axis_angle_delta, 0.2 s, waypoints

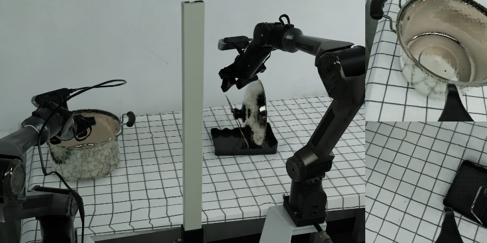R 300 -201 245, 51 23 -83, 30 -95 -9, 43. L 223 252 199, 79 -11 -61, -1 -99 17, 39. Camera -843 211 793, 85 -20 -48, -23 -97 0

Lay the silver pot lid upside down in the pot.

right position: -0.7 -3.1 -0.5; rotation: -0.17 0.21 -0.96 8.6; gripper: 3.6
left position: -0.4 -1.0 0.8; rotation: 0.25 -0.63 -0.74 7.7; gripper: 4.0
